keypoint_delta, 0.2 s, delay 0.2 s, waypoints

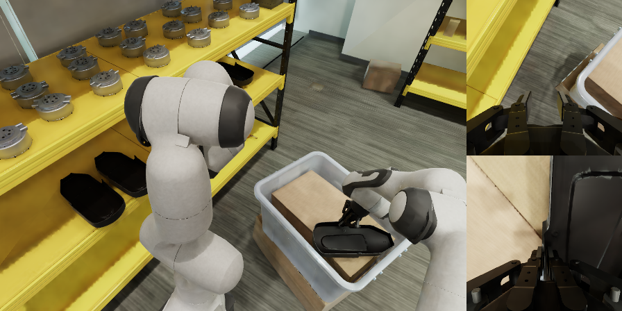R 442 1068 658, -33 94 2, -1 2 -100, 5. L -47 828 815, 15 91 40, 98 -7 -21, 34. Camera 959, 0 72 70, 100 1 0

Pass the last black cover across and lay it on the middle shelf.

R493421497502501489502500499 L544491474523495489519498507
